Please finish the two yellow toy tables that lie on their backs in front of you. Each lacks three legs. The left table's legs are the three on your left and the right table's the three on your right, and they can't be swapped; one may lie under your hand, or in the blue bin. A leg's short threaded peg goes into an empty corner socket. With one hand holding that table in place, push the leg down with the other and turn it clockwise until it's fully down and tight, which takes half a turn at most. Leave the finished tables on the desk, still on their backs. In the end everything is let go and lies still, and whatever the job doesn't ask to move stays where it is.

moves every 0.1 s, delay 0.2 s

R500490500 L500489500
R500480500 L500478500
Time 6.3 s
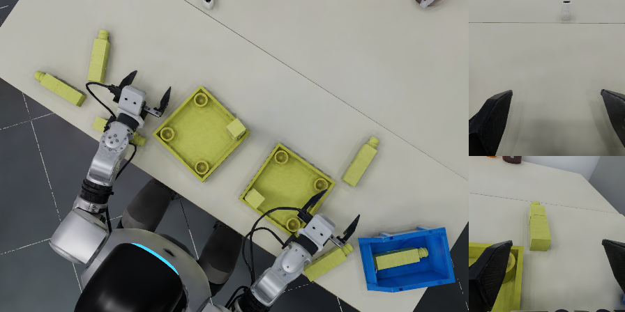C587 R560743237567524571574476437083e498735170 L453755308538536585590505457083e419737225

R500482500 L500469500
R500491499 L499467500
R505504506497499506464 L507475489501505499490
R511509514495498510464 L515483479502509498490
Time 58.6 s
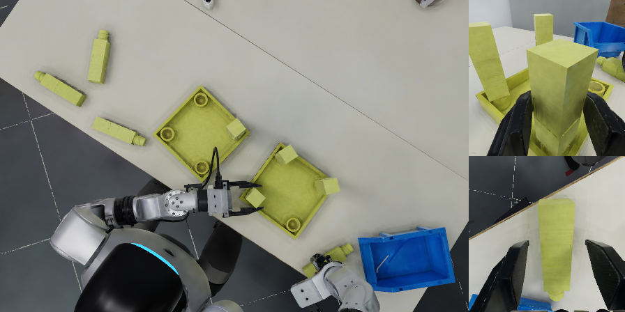C587 R549757198494600496449501586051e539676176 L516743240599510506506500400042e423737229

R503509501
R503505500e501506498
R503502500500500499460e500505496
R503499504501500499460
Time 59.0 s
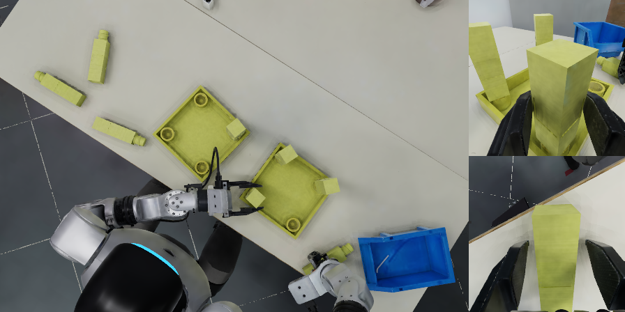C587 R548762198494600496450500586051e540678179 L516743240599510506506500400042e423737229

R503498504501499499462
R502499502501500499470
R502499501500500499470
R501499500500500499470
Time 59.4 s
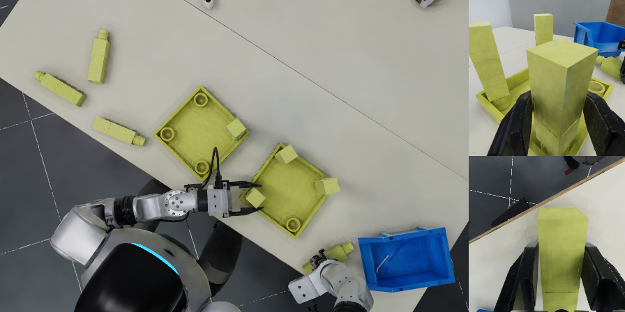C587 R549762198494600497449500586031e540679178 L516743240599510506506500400042e423737229

R501488500
R500478501
R494479503502504503490
R486486505503507507490
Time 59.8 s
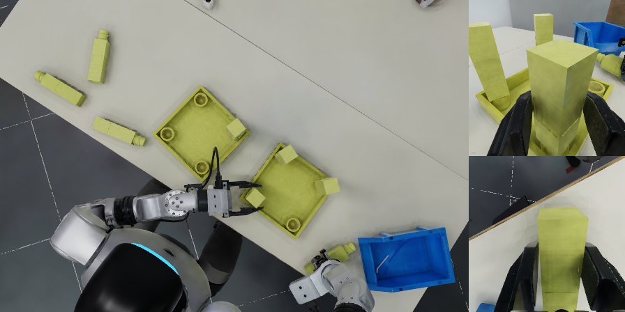C587 R550760198496600497449501586031e540678177 L516743240599510506506500400042e423737229

R481488510503512511490
R479486514503516513490
R480485516502518515490
R482485517502519515490
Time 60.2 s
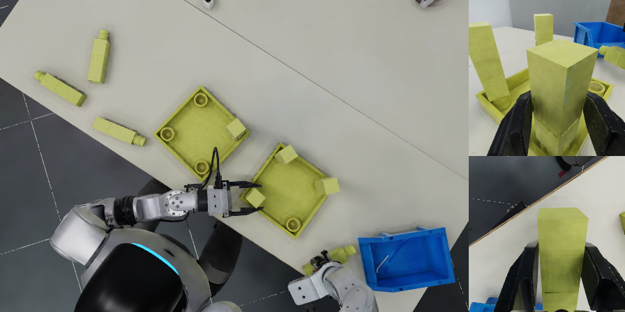C587 R546754200489599500458496591031e538676174 L516743240599510506506500400042e423737229

R484485516501518516490
R485484517502518516490
R486484517502517517490
R487483517503517517490
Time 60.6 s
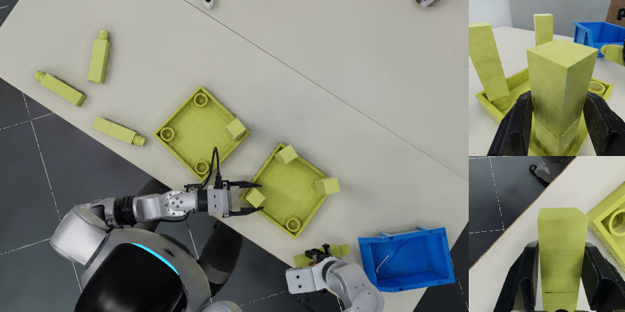C587 R541749205473596505480490597031e539676174 L516743240599510506506500400042e423737229

R489483517504517518490
R490483517505517518490
R491482517507516517490
R492481517508515517490
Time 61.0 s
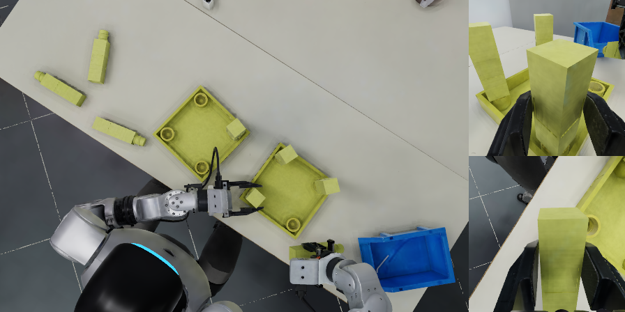C587 R537744210457589514502486599031e539676175 L516743240599510506506500400042e423737229

R493481516509515517490
R495482516509515517490
R496482516510515517490
R497482515511515516490
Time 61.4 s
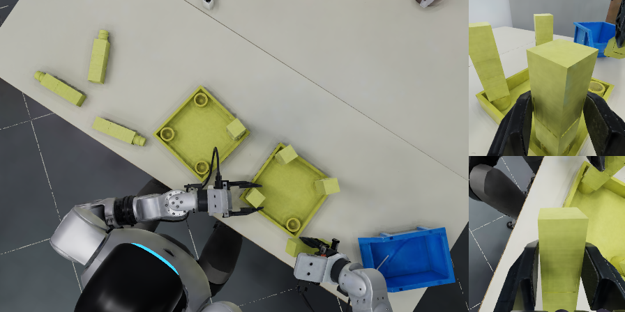C587 R534738214444578528523482596031e539677175 L516743240599510506506500400042e423737229

R498482515512514516490
R499483514512514517490
R500485512511514517490
R501486512511514517490e501511497
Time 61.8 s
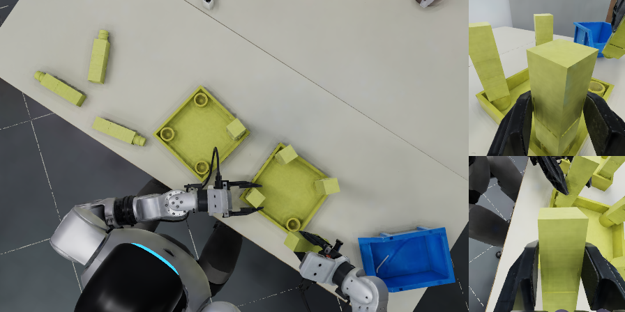C587 R532733218436561546543479588031e539679174 L516743240599510506506500400042e423737229

R502488510511513517490
R502487513512513516490
R504487514512513516490
R504491509510513517490
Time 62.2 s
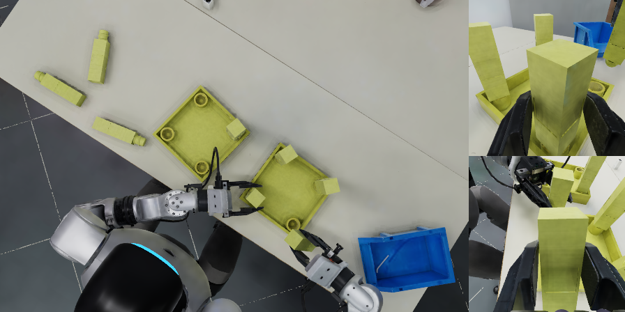C587 R531731220433542561561483578031e540683174 L516743240599510506506500400042e423737229

R504493507510513517490
R504494506510513516490
R504495506509513516490
R505497505509513516490e495519486
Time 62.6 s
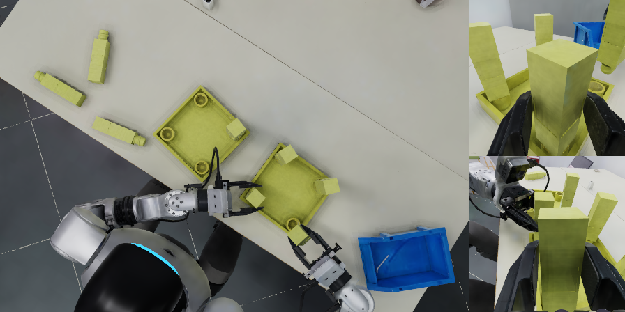C587 R531729223436521574574490567031e540689175 L516743240599510506506500400042e423737229

R505496506509513516490
R505494509511513515490
R506491509509509508490
R505492507506504503490
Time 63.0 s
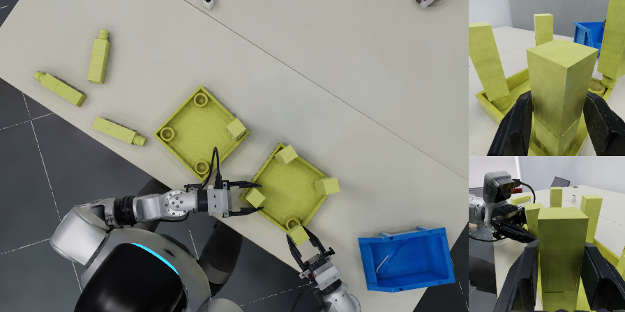C587 R531731223446502584584504553031e539696171 L516743240599510506506500400042e423737229

R504494503
R503498501
R502499499
hold
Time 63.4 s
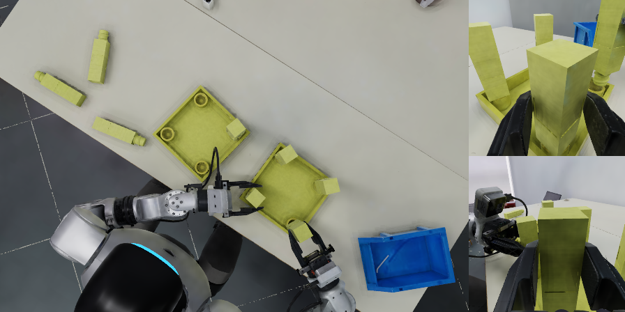C587 R532729225451494587587504549031e537699169 L516743240599510506506500400042e423737229

hold
hold
hold
R502501501501501498490
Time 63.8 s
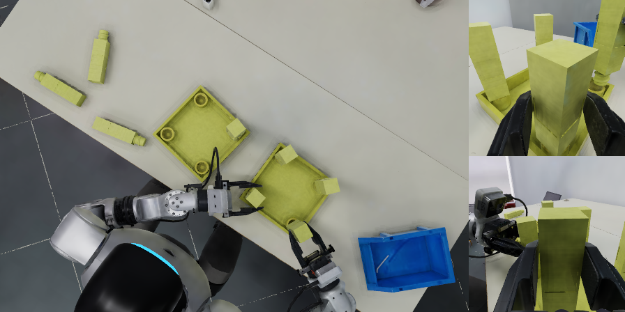C587 R532729225451494587587505549031e537699169 L516743240599510506506500400042e423737229

R502502503502501497490
R501505503502501497490
R500506502
R500506501
R500506500e495510494
R500507500e494511493
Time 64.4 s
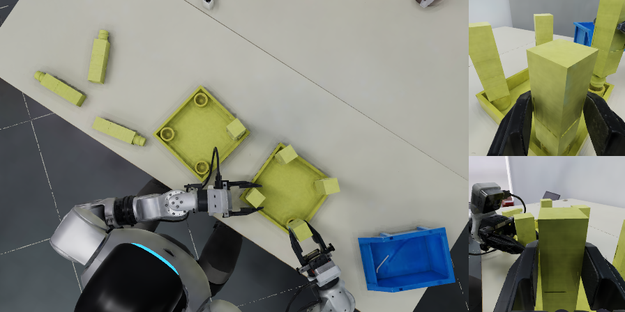C587 R533731226451494587587502549031e537701169 L516743240599510506506500400042e423737229

R498505501
R499505503
R498507501
R498508500
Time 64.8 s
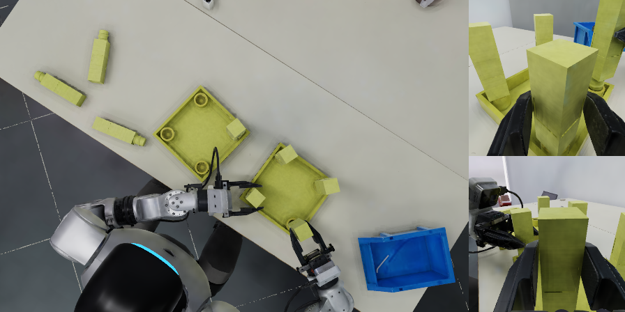C587 R533733226453493588588502547031e535704168 L516743240599510506506500400042e423737229

R499507500e494510495
R499508499e493511494
R499507500
R499508501
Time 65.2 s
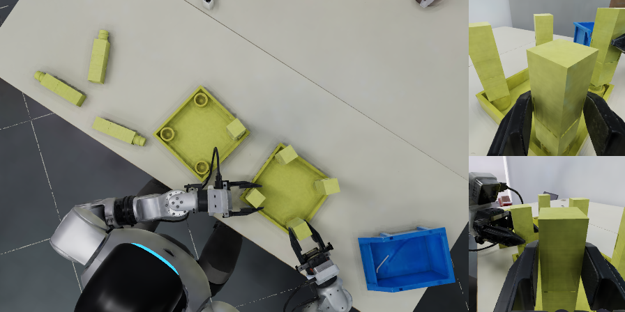C587 R533735226453492588588502548031e534707168 L516743239599510505506500400042e423737229

R500511501
R500500500500500500490
R500500500
hold
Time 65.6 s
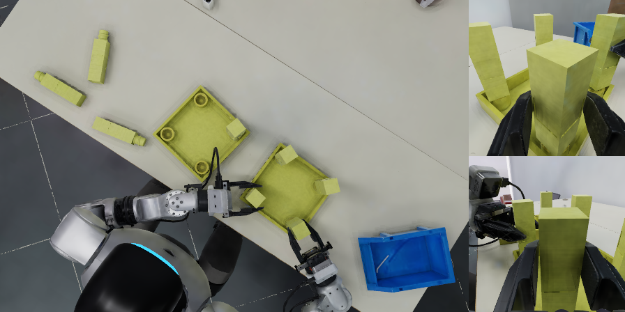C587 R533737226451492587587500549031e533710167 L516743239599510505505500400042e423737229

hold
hold
hold
R500500501500500500514
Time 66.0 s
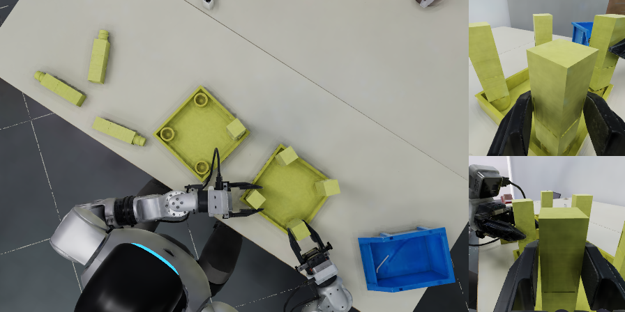C587 R533737225451493587587500550031e533710167 L516743239599510505505500400042e423737229

R500500501500500500513
R499500501500500500510
R498501500
R498501499
hold
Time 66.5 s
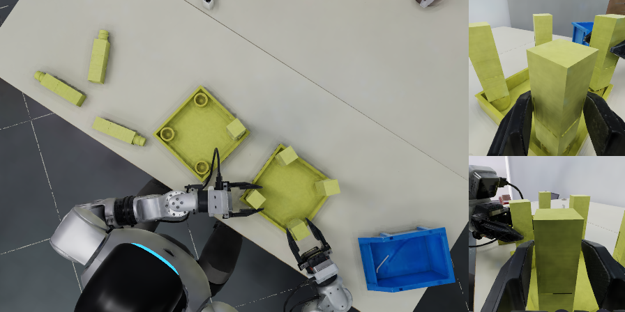C587 R533736226452492587588500548042e533710167 L516743239599510505505500400042e423737229

R498501499496496497528
R499501499493493494528
R499502499489489491515
R498503499487487490500
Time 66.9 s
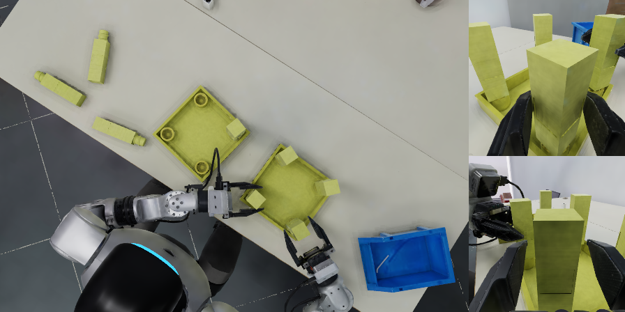C587 R533736226450495586586499550061e534709168 L516743239599510505505500400042e423737229

R497504498485486489500
R497505497485487489500
R497505496485487488500
R498504496485487488500
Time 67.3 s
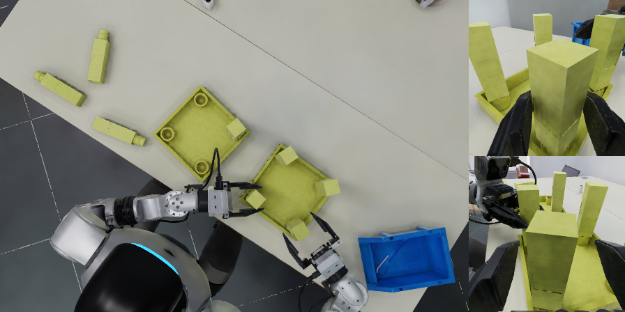C587 R533736226437515577577495564069e537702170 L516743239599510505505500400042e423737229

R498503496485486487500
R498503496486486487500
R499503496487487486500
R500503496487487485500
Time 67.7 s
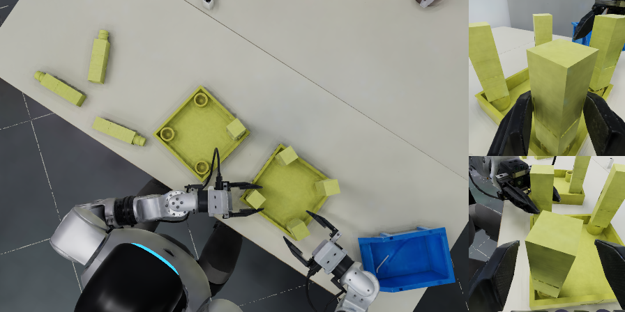C587 R532737225430538560563495577069e539695172 L516743239599510505505500400042e423737229

R501503497488487484500
R501503497489488484500
R501502496490488483500
R501501497491488483500
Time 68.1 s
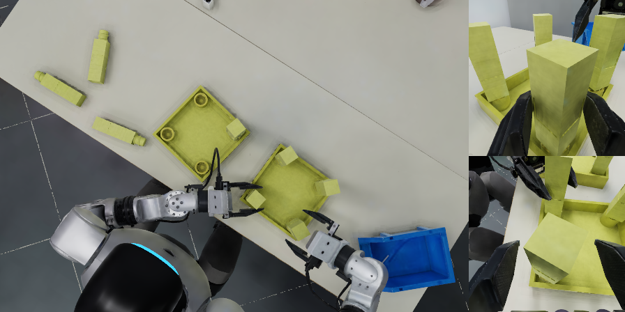C587 R532737225430558541548496587069e540690174 L516743239599510505505500400042e423737229

R502501498492487482500
R502500499492487482500
R503499499494488481500
R503499499494488481500
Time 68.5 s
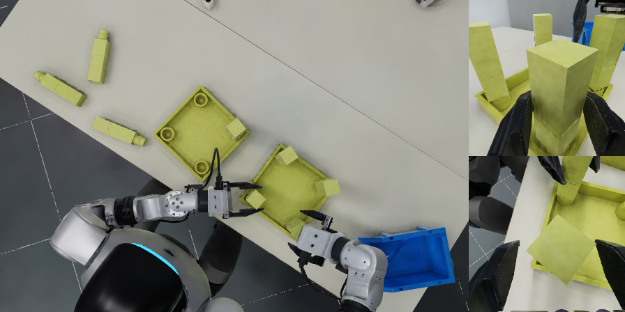C587 R532738223439576523533498594069e540686175 L516743239599510505505500400042e423737229

R503499499495488481500
R503498501496487480500
R503497501497487480500
R503497501498488479500
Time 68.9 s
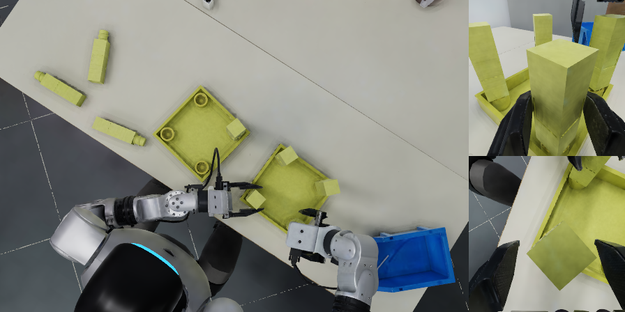C587 R533738223456589509518499598069e540683176 L516743239599510505505500400042e423737229

R504497501499488479500
R504496501500488479500
R504496502501488479500
R504495502501488479500
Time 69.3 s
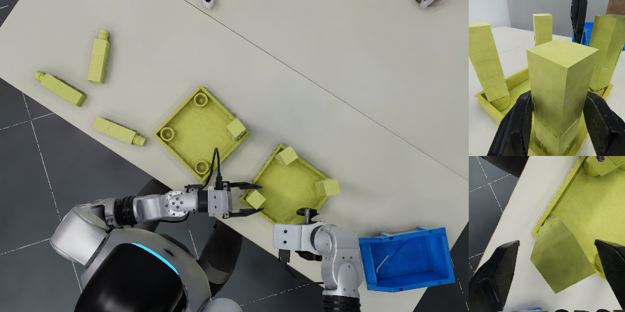C587 R534738222477597500502500600069e540681177 L516743239599510505505500400042e423737229

R503496503502472486500
R502496504503455493500
R502497504502442498500
R501497502502438499500
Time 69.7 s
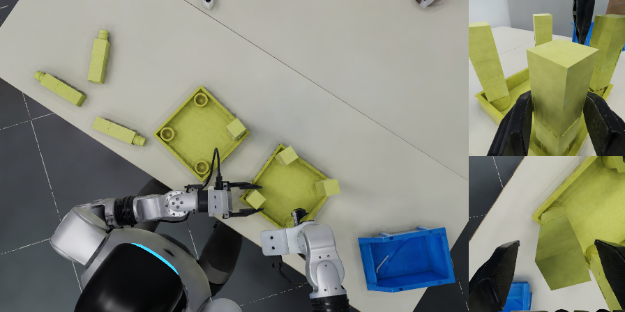C587 R534738222497600498477501597069e540681177 L516743239599510505505500400042e423737229

R501497502502437499500
R502497501501437499500
R502497501501441499500
R503497501501445499500
